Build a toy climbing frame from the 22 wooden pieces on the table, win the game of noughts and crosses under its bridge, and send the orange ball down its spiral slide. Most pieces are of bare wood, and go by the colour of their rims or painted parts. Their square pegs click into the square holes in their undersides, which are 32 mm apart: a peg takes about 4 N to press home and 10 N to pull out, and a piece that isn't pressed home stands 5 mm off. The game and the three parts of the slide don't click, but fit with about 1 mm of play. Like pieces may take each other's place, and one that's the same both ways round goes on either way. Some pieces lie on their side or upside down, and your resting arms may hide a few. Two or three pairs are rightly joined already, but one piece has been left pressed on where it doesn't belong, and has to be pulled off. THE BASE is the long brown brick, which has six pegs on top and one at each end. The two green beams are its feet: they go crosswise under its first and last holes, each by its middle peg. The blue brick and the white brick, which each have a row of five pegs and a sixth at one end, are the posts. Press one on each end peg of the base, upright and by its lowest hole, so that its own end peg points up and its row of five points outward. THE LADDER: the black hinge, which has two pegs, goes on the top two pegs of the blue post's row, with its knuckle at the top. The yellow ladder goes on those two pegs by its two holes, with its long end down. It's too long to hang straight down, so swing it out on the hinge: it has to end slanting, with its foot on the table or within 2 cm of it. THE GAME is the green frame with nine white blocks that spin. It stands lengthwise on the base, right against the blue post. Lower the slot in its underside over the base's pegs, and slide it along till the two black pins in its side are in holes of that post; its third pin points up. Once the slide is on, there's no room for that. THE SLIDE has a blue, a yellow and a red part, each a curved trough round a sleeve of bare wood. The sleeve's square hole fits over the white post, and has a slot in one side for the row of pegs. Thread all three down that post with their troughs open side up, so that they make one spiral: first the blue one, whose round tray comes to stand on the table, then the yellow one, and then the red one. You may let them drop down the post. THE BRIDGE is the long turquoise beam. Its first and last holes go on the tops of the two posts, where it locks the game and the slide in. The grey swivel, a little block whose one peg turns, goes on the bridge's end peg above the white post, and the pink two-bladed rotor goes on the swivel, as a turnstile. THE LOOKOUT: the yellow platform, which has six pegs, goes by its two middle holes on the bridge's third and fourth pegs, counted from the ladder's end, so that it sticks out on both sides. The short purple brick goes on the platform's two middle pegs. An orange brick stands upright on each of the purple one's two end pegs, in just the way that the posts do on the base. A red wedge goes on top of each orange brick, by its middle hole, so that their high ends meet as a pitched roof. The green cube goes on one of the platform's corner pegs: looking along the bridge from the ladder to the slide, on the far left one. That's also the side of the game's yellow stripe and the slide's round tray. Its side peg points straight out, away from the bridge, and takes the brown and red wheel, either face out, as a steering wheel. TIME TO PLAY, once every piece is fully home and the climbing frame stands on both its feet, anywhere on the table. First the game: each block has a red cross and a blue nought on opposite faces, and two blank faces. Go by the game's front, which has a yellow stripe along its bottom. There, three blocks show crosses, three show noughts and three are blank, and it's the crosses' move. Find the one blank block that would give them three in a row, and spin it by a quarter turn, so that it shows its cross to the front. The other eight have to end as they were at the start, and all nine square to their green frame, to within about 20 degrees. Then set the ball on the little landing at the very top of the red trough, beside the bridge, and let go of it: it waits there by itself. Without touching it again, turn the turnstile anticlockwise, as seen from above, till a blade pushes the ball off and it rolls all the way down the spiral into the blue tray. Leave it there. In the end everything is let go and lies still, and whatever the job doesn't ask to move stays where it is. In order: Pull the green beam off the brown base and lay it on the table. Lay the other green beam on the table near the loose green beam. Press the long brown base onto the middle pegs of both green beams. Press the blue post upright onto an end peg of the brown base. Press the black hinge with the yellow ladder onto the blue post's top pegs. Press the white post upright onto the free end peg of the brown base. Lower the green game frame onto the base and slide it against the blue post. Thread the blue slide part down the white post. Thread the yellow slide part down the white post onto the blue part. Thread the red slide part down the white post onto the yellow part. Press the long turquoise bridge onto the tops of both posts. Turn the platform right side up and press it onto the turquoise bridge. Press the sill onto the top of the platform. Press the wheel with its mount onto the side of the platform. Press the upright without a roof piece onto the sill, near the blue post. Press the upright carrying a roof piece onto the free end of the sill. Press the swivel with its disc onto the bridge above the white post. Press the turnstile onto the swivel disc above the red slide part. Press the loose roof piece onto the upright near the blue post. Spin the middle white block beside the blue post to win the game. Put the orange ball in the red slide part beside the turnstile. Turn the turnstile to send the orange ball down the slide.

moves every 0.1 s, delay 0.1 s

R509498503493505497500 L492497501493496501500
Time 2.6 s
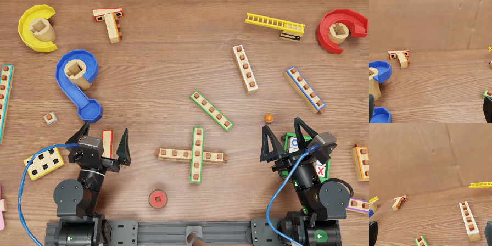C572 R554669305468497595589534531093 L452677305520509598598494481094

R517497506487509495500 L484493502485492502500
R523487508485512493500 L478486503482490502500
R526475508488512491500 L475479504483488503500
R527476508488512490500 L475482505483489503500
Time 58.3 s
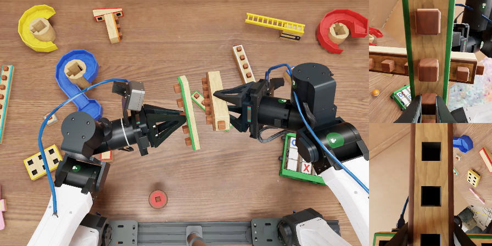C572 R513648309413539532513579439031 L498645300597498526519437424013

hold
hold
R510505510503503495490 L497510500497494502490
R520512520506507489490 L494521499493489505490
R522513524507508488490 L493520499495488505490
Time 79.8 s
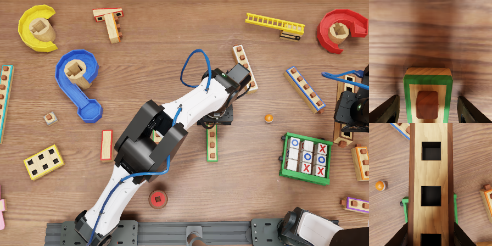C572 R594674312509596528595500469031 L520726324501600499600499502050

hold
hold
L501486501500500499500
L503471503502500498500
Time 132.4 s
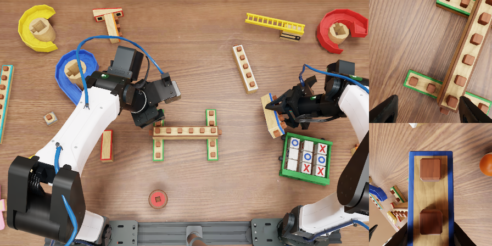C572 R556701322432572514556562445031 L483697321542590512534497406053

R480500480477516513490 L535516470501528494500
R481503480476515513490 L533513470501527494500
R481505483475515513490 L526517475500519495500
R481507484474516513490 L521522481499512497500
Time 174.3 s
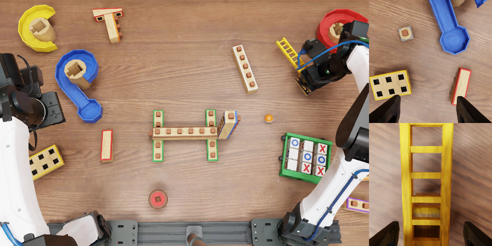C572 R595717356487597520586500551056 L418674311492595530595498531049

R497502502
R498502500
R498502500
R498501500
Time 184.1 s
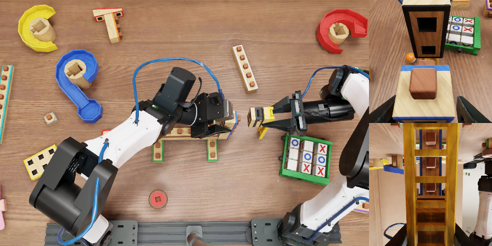C572 R548687312406533498502499400031 L528691312587549500500499400049

L501500502
L501500501
hold
L501500501500499500460
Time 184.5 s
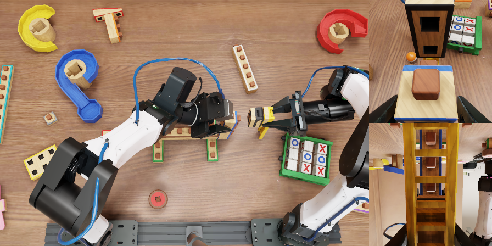C572 R548687312406533498502499400031 L528692312587550501502499400049

L501500501500500500460
L500500500500500500470
L500500500500500500470
L500500500500500500470
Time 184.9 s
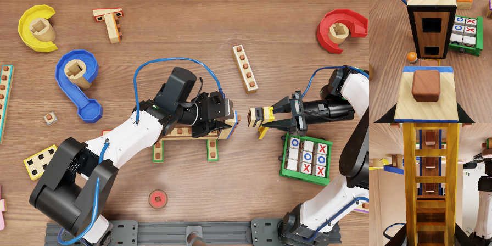C572 R548687312406533498502499400031 L528692313587550501502499400031

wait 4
L498497500500500498490
R500501499 L497495500500500497490
R497501499 L494492499500500496490
R495501499 L493491497499501495490
R492501501 L491489495499502494490
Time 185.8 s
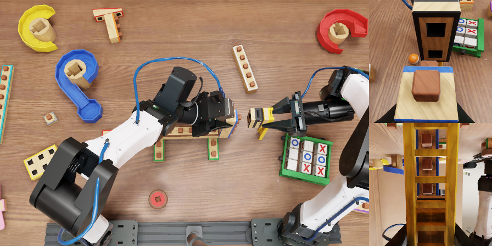C572 R547687312406533498502499400031 L529691313587549502503499400031

R490500501 L489487495499502493490
R490499501 L490487494500502493490
R490499502 L490487494500501494490
R490499502 L491487494500501494490
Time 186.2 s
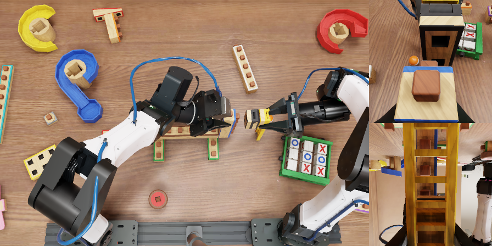C572 R545688311406535497503500400031 L528690313589546501502498400031

R491498502 L491488494500501495490
R492497502 L492489494500501496490
R493497503 L493490494500502496490
R494497503 L493491494500502497490
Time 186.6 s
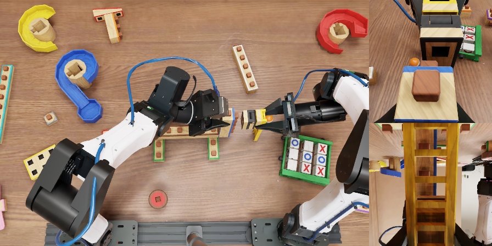C572 R543688311406535497503499400031 L527689313590544502503499400031

R495498503 L494491494500501497490
R496498503 L494491495500501497490
R497498503 L495494495
R497497503 L497497496
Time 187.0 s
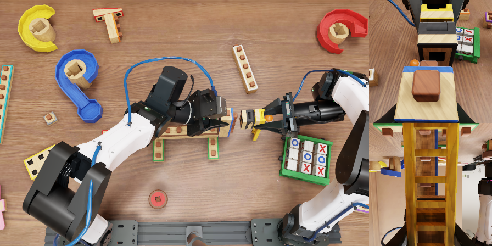C572 R543688311406535497503499400031 L526687313591542502502499400031

R497497502 L499499497
R498498502
R499499502
hold
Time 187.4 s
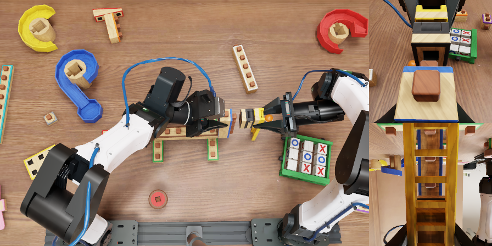C572 R542687312406534497502499400031 L525687312591542501502499400031

hold
hold
hold
R497500500
R493500499
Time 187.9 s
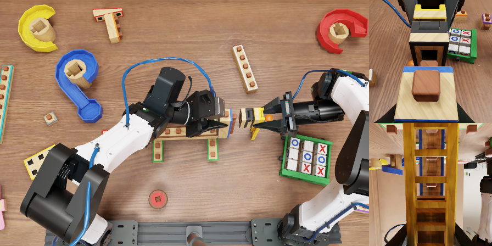C572 R542687312406534498502499400031 L525687312591542501502499400031

R493499498
R495498498
R498499499
hold
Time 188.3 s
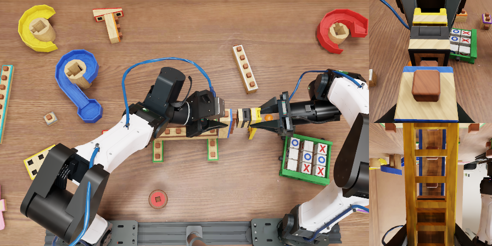C572 R540687312406534498502500400031 L525687312591542501502499400031

hold
hold
hold
R499500500
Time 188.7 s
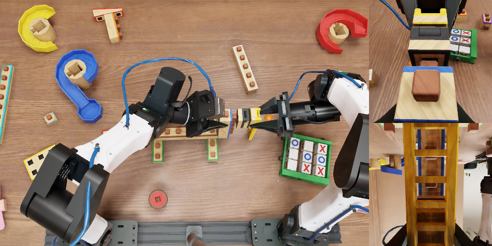C572 R540687312406534498502499400031 L525687312591542501502499400031

hold
hold
R499500500
hold
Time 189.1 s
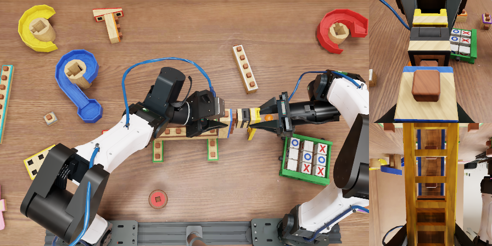C572 R540687312406534498502499400031 L525687312591542501502499400031

hold
hold
R499500500
hold
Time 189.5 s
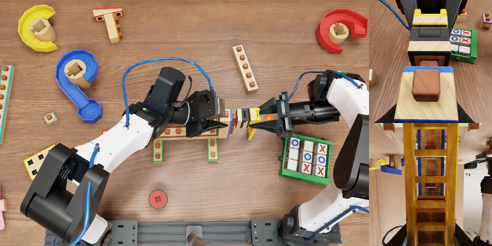C572 R539687312406534498502499400031 L525687312591542501502499400031

hold
hold
R499500500
hold
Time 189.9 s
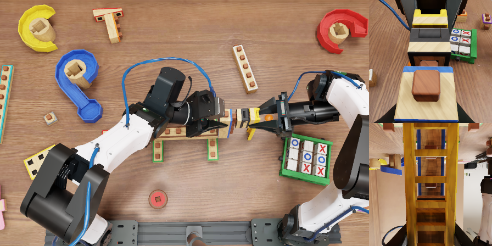C572 R539687312406534498502499400031 L525687312591542501502499400031

hold
R497501500
R494501500
R495501499
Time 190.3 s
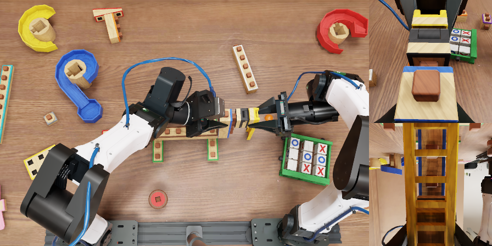C572 R539687312406533498502500400031 L525687312591542501502499400031

R498501499
hold
hold
hold
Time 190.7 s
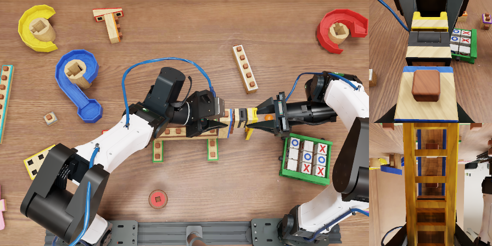C572 R538687312406534498502499400031 L525687312591542501502499400031

R492500498499498501490 L507492495501504497490
R484499495499497502490 L514485489503508495490
R480497493498496503490 L518479485504510493490
R478496490497495504490 L524472480505514491490
R480496491497495505490 L526471479505514490490
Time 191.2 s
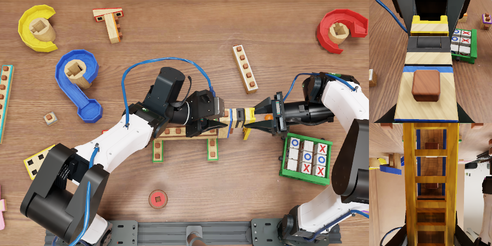C572 R536687312406534498502499400031 L525687312591541501502499400031

R479496490497495505490 L528469477506515490490
R479496490497495505490 L527469477506515490490
R479496490497495505490 L527469477506515490490
R485497493498496504490 L520477484504511493490
R490498495499497502490 L514484490503508495490
R493499497499498501490 L510489494502505496490
R496500498 L507492497501503497490
R498500498499499500490 L504496499501502499490
R500501499 L501498500501501500490
R501501500500500499490 L500500502501500500490
R503502500 L498502503500499501490
R504502501 L497504504
R504502501500500498490 L497504503500498502490
R503501500 L499502502500499501490
R501501500500500499490 L501500500500500500490
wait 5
R501500500500500497490 L500500500
R502499500500500494490
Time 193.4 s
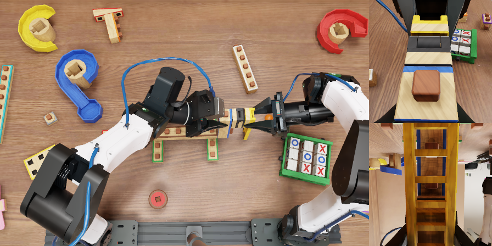C572 R536687312406534498502499400031 L525687312591541501502499400031

R503499499500500491490
R504499500500500489490
R505500500499500487490 L500501500
R506501500500500486490 L501502501
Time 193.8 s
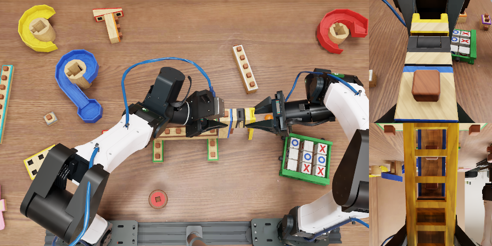C572 R537687312409542499501499400031 L525687312591541501501499400031

R508503501500500486490 L502504501500499503490
R509505501500499486490 L504506502500499504490
R510507502500499486490 L504508504500499505490
R511508504500499487490 L505508505500499505490
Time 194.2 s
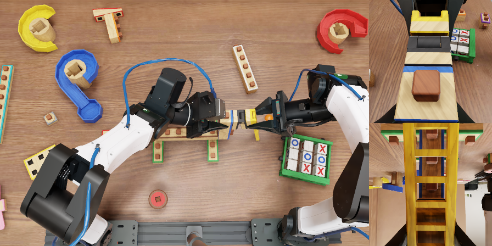C572 R539687311415552499501499400031 L526687311591542500501498400031

R510506505501499489490 L505506506501499504490
R510507505501499491490 L506507507501499504490
R511507505501499491490 L507507507501499504490
R510506506501500492490 L506506507501499504490
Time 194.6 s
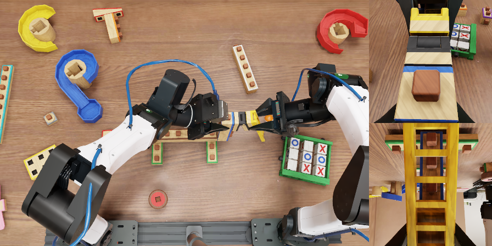C572 R540689311419558498501498400031 L526689311589546500502498400031

R510507506501500495490 L507507507501499504490
R510508505501500498490 L507507507501500504490
R508507505 L507505507501500503490
R506506505 L506504508
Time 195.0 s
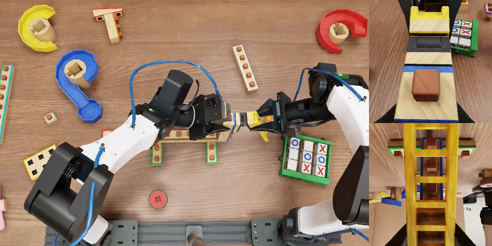C572 R542690311421561498502498400031 L527690311588548501502498400031

R504505505 L504504507
R504505504 L504504507
R504505504 L504504507
R504505504 L504504507
R503503504 L503502506
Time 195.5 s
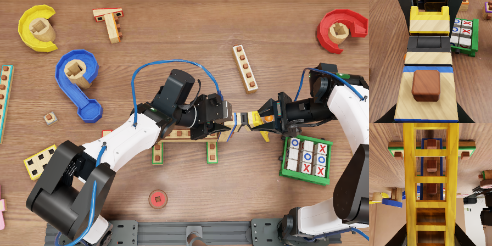C572 R542691311421561498501498400031 L528691311587549500502498400031

R501501503 L501501505
R501500503 L501500505
L501500504
L500500503
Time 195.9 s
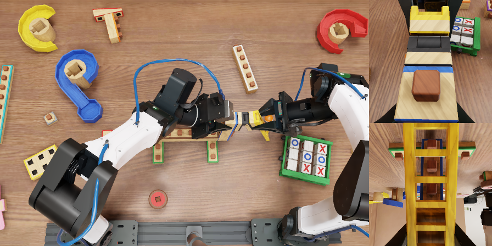C572 R543691312421561498501499400031 L528692312587550500502498400031

hold
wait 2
R500500500500500499523 L500500500500500500519
R500500500500500499523 L500500500500500500519
R500500500500500499519 L500500499500500500516
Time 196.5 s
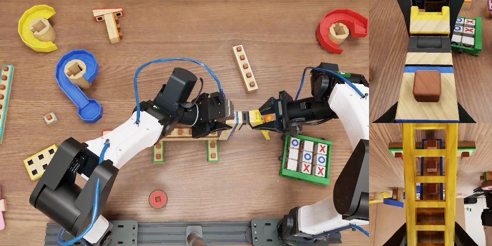C572 R543692312421561498501499400043 L529691313587550501502499400041

L499503496
L498504496
L498504496
R511492502 L486499492
R523485504499502500500 L474494489497501501500
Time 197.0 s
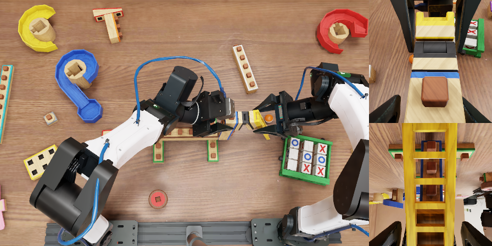C572 R543692312421562498502499400052 L529691313587549502502500400049

R528478514504497498500 L463481495498500500500
R528476522508491496500 L460464506503498497500
R517483525512484494500 L463468516502492499500
R509492524514480493500 L467476523500487502500
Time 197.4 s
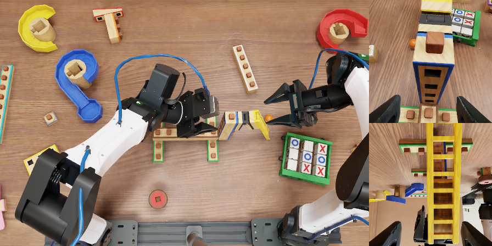C572 R551683317422563496505500400052 L517688313585553503507494400049

R504502518513478492500 L467484526497483505500
R502508514513478492500 L464488527495479507500
R501509507509484494500 L473488521496483505500
R502511507510484493500 L471487520496482504500
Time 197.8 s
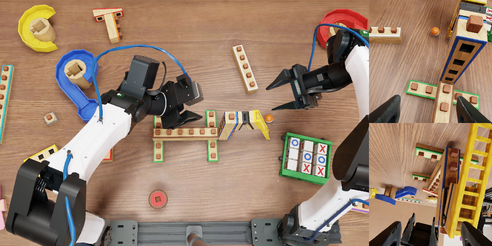C572 R553682324429569491525513404052 L506686320580559513523491403049

R503513510511483492500 L466488520495480505500
R501511508509486494500 L472488516496483504500
R502512508508485493500 L469486517496482504500
R502513510510483492500 L464487516495480505500
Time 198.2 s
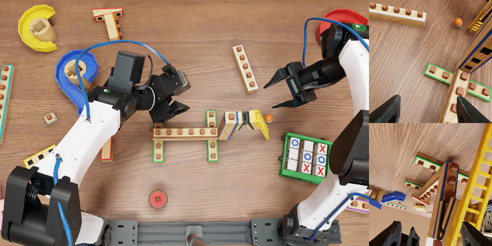C572 R553685326435575487539519410052 L498686325573564522539487409049

R502515513511480491500 L456487517494477506500
R502517512512479491500 L454485516494476506500
R503513508508485493500 L468486512497482504500
R503512508508484493500 L467487510497482504500
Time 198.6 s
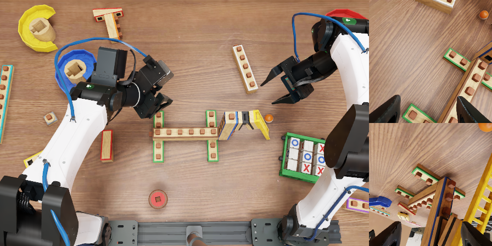C572 R553688330444581485556525421052 L485685329563571531558483420049

R502513511509483492500 L462488507495480504500
R501512509507486494500 L468487507497483503500
R501513509507484493500 L466485506497482503500
R502513511508483492500 L462486503496480504500
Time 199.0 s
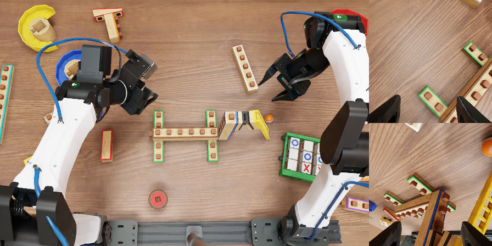C572 R553691333451586484569527432052 L475685331554576536571482431049

R501511510507486494500 L469487503497483503500
R501512510507485493500 L466485502498482504500
R502513512508483492500 L461486499496479504500
R501511510506486494500 L467486500497483504500
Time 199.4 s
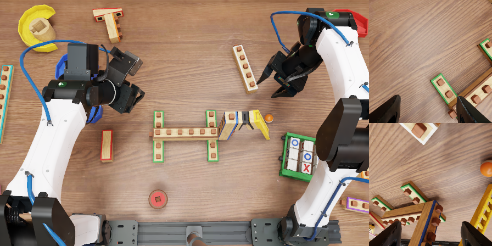C572 R553694336459590485579527445052 L465684330545581539581482445049

R501512510506484493500 L466485499497481504500
R502513513507482492500 L462486496496480504500
R501511511506485493500 L468487496498482504500
R500512511506484493500 L465485495498481504500
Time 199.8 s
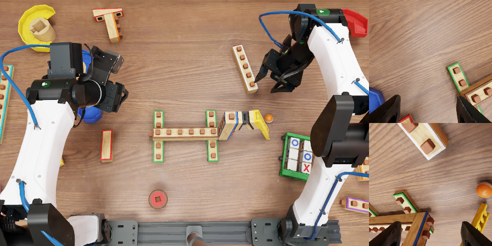C572 R553697340467593486588525461052 L455682329534585540590483461049

R501512513507483492500 L462485490497479505500
R501510511505486493500 L467486493498482504500
R500511511505484492500 L466485491498481504500
R500511514506482491500 L463485487496479505500
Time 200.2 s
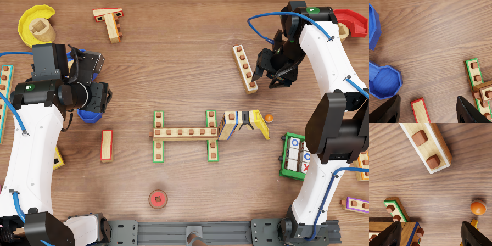C572 R553699343475596488595522476052 L445681327523588541596485477049

R500510512505485493500 L469486489498483504500
R500511512505484492500 L468484488498481505500
R501511515506482491500 L464484482497479505500
R500509512505486493500 L470486486498482504500
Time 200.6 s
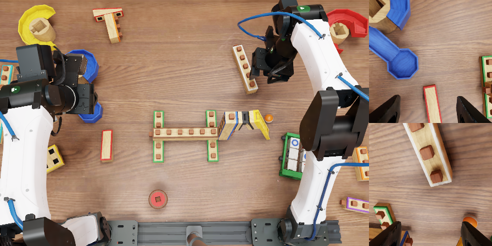C572 R552701347483598491598517492052 L436679323513592538599488494049

R499510512505484492500 L468486484498481505500
R499509513505483491500 L468487480496480505500
R499509512504486492500 L472488483497483505500
R499509510503486492500 L474487485499484505500
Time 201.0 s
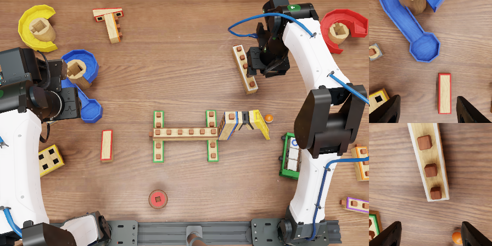C572 R551703351490599495599511506052 L428678318505594534599491509049

R500508509503487493500 L477488483498484505500
R500507509503488493500 L477488482498484505500
R499506508502489494500 L479488485499486505500
R500505506502492495500 L484489489500489504500
